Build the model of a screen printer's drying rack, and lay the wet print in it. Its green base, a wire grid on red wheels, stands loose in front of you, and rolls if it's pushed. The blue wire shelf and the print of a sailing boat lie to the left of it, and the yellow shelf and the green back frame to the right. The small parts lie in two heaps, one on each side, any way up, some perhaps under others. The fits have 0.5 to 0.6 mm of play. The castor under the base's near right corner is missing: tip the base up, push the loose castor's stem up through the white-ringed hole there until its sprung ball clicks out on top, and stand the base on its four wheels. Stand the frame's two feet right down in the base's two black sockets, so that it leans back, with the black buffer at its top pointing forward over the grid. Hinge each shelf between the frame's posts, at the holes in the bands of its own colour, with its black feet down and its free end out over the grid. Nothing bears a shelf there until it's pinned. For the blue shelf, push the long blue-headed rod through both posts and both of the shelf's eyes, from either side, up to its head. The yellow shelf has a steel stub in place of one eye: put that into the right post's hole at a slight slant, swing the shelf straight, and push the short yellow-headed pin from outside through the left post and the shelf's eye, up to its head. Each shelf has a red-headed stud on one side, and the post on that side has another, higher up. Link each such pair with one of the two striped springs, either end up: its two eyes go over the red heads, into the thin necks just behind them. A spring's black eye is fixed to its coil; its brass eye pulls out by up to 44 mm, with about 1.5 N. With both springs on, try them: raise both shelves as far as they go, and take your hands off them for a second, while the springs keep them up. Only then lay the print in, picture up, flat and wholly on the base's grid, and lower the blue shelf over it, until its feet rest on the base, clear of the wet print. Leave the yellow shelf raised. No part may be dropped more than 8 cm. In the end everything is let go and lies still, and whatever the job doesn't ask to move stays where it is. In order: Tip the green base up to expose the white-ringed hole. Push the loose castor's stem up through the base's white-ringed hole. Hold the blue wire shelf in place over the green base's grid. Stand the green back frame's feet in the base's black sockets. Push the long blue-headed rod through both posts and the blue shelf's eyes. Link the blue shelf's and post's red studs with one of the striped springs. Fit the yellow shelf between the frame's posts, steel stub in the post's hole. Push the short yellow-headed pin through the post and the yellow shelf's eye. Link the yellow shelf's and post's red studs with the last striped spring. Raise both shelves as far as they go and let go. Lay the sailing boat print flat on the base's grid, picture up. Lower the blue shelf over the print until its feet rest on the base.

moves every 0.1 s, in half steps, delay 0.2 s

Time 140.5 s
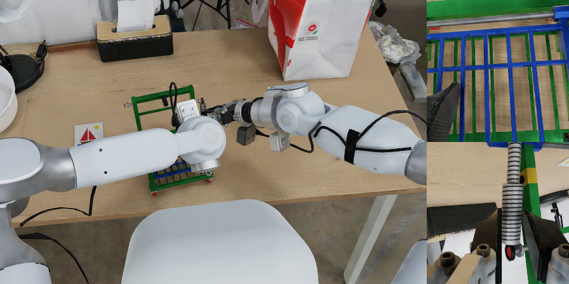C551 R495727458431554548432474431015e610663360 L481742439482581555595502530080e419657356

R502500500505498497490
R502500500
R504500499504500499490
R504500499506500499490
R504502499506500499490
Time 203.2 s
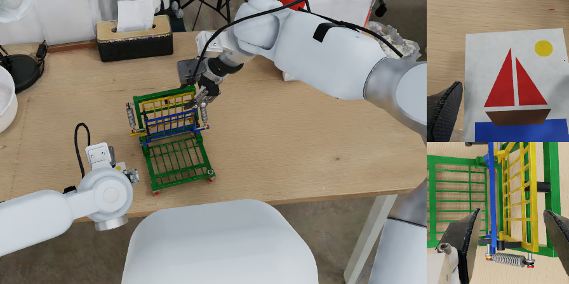C551 R484700441449584521476463590044e582620361 L441736413481576562595499530077e379663323

L567520524
L569520525e561492566
L567518522e561486562
L564512532500500502490
L561512540
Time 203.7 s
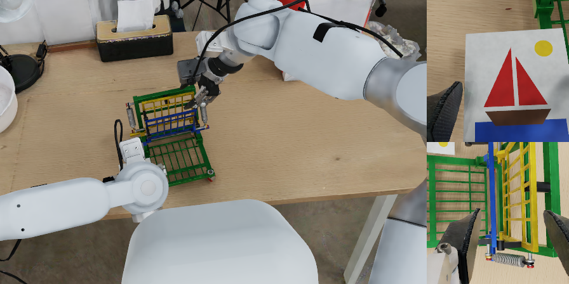C551 R484700441449584521476463590044e582620361 L455740418481576562595499531077e389663336

L559514537
L552518542e562492544
L549518552e564488542
L537510550
L528514541
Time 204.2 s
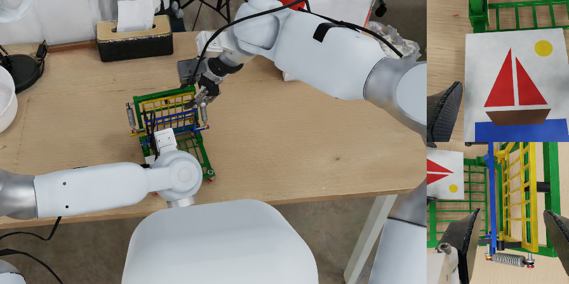C551 R484700441449584521476463590044e582620361 L471744429481577561595499531077e404662349

L523524536500498500490
L513526522e530500515
L505524509e519492509
R500500498502500500500 L498512502500500502514
R502502498 L498504502500500502512
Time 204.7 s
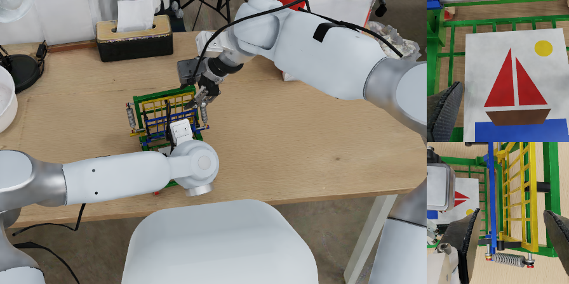C551 R484700441449584521476463590044e582620361 L477748437481576562595499531077e414662354

R503504494504500501490 L498500498500500500511
R503504496504502503490 L499494496
R505506493504502503486 L494478487e495472495
R505504493504502503491 L489464478e489460492
R503504490502500500488 L470458469
